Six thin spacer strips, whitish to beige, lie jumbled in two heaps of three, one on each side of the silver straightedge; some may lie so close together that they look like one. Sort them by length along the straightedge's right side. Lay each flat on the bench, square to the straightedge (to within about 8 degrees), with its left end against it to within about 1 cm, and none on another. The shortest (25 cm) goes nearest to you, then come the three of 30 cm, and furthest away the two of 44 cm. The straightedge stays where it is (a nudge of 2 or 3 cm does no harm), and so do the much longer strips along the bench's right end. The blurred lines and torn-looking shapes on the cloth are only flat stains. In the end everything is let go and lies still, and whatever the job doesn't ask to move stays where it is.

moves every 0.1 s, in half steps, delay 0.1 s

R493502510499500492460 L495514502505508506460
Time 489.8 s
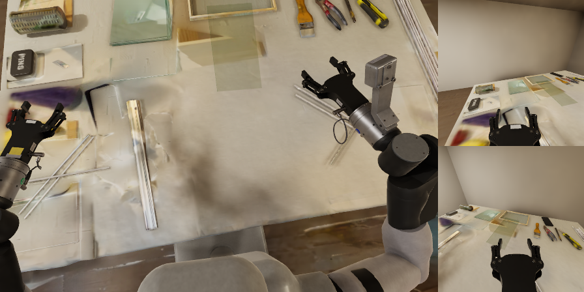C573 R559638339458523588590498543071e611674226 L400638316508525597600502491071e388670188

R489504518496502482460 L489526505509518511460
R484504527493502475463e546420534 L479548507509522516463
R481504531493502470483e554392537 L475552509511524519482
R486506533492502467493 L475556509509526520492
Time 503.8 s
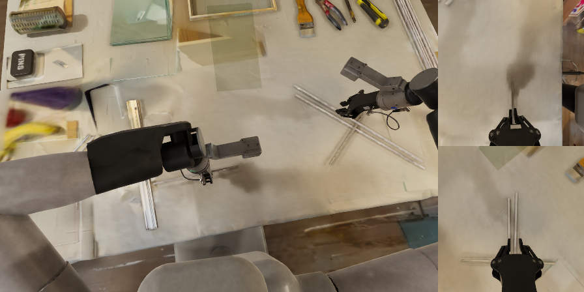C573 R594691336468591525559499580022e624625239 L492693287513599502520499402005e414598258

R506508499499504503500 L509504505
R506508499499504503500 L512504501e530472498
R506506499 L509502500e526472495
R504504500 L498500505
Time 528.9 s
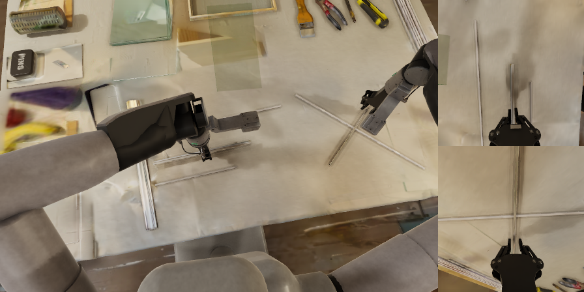C573 R618696336505600507422500563021e616617254 L490694302509600501521499402010e427589258

R499514498
R499512498
R499510498
R499510498
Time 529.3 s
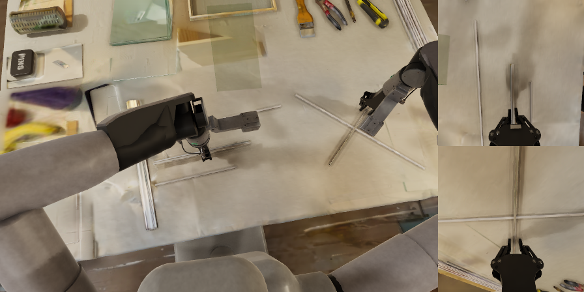C573 R618698336505600507422500563021e616617254 L490694302509600501521499402010e427589258

R499510498
R499510498
R500510500
R499510498e504512498
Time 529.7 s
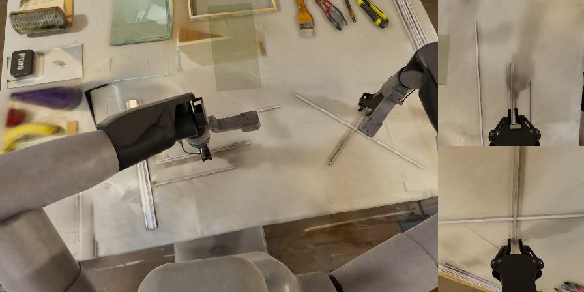C573 R618699336505600507422500563021e616618255 L490694302509600501521499402010e427589258

R500500500
R500500500
hold
hold
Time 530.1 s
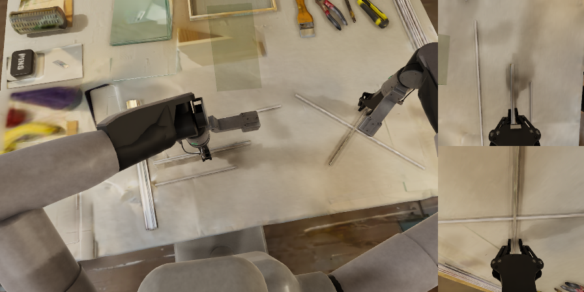C573 R618699336505600507422500563021e616619255 L490694302509600501521499402010e427589259

R500502500 L498512501501500497490
R500504500 L498524501502502495491
R500506500502500499480 L496530495500500496490
R499508498500500500480 L496526495500500496490
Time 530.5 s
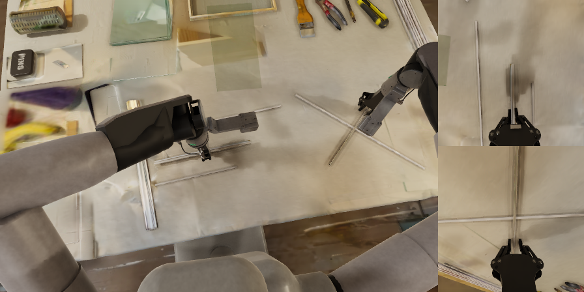C573 R618699337506600507422500563016e616619255 L490696303511599503521500402010e426591259

R499506498500500500490 L492518493
L488512492
R499494498 L489508494
R499486498 L489504494
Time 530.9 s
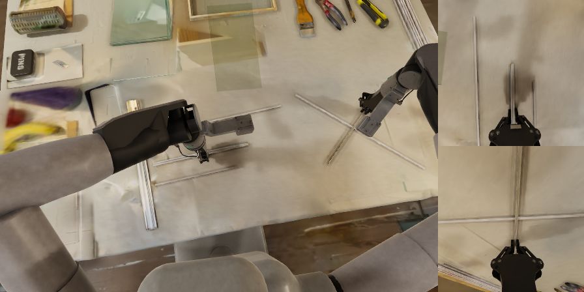C573 R618700336506600507422500563005e616619255 L489699303513599503521500402010e423592259

R498472501 L493504494
R498464501 L498504496e490510502
R499462503 L499502498500500500514e493510503
R499462503 L501502497500500500513
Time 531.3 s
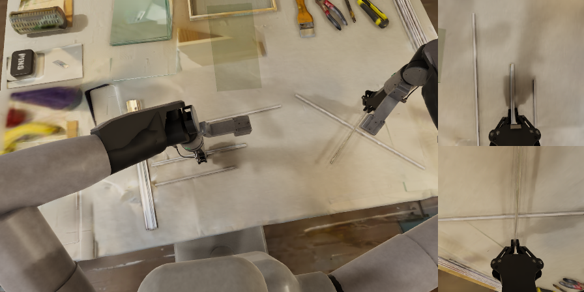C573 R618694336506600507422500563005e616618254 L487700303513599503521500402011e422593259

R499476503 L501492497500502500511
R500488504 L500484496
L501478497
L502478499
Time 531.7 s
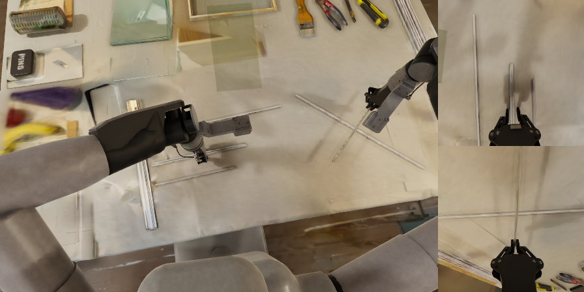C573 R618691336506600507422500563005e616617254 L487698302513599503521500402022e422593259

L502480499
L500484500
L500484500
L500484500
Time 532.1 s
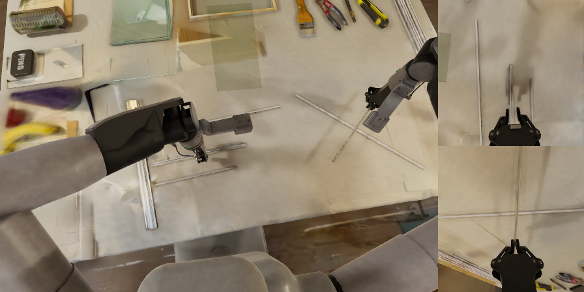C573 R618691336506600507422500563005e616617254 L487695302513599503521500402022e421591257

L500484500
L500490500
Re496490502 L500496500
Re496490502
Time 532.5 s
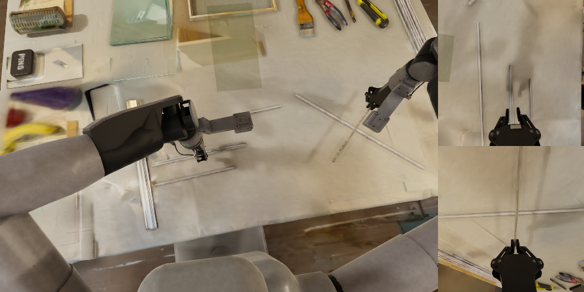C573 R618691336506600507422500563005e616617254 L487693302513599503521500402022e421590256

hold
hold
hold
hold
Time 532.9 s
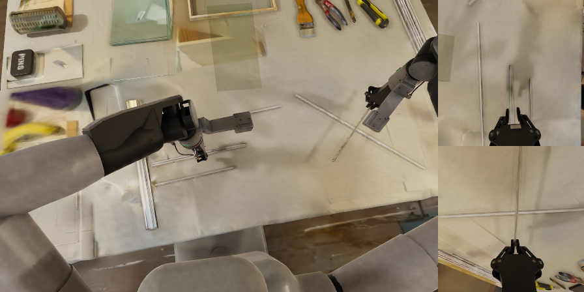C573 R618691336506600507422500563005e616616254 L487693302513599503521500402022e421590256

hold
hold
hold
R479500498500502500496 L488496499500500500509
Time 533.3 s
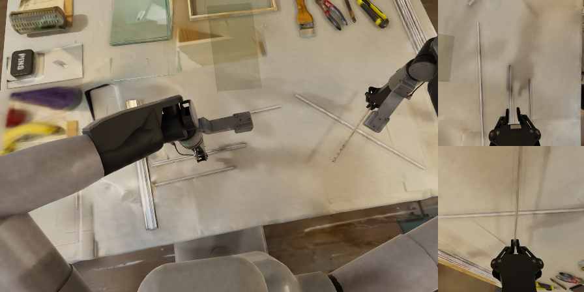C573 R618691336506600507422500563005e616616254 L487693302513599503521500402022e421590256

R461498496500506500496 L475492498500500500509
R443496491500508500496 L462492498500498500506
R438496489500508500496 L456494496
R433498488498508501496 L454496495
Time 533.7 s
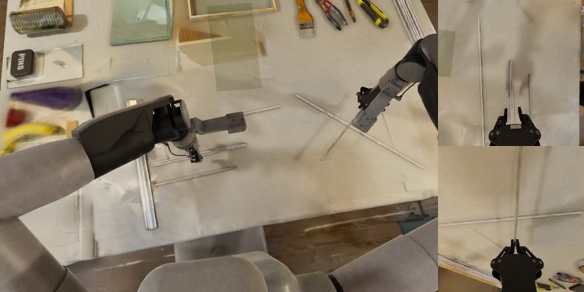C573 R608691335506600507426500567005e616615253 L481691301513599503521500402030e416589253

R432498491498508501496 L454496496
R432498491500508500496 L454498496e458512479
R434500490500508500496 L454498495e454516481
R433500488500508500496 L457498493
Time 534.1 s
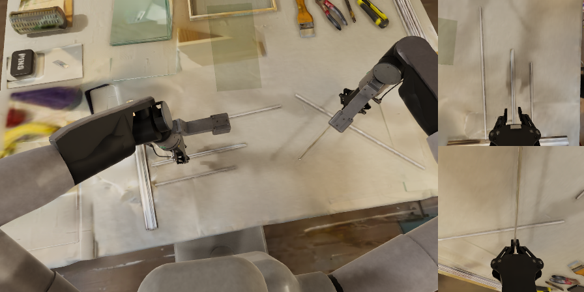C573 R596690334506600506431499572005e615613254 L473691300512599503521501402030e411589249

R432500489499508498496 L455498494
R432498489499508498496 L454496495
R432498489499508498496 L454496495e458518475
R433500488500508500496 L454494496e456524476
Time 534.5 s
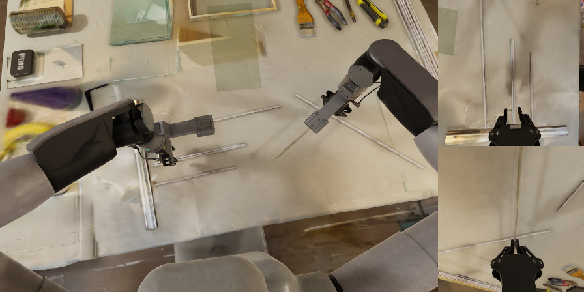C573 R581690332507600506437500578005e612611258 L462690299512599503520501402030e403590244

R432502489500508500496 L460496494
R432502489500510500496 L458496495
R432500489500508500496 L454496495
R432500489500508500496 L454494495e463526471
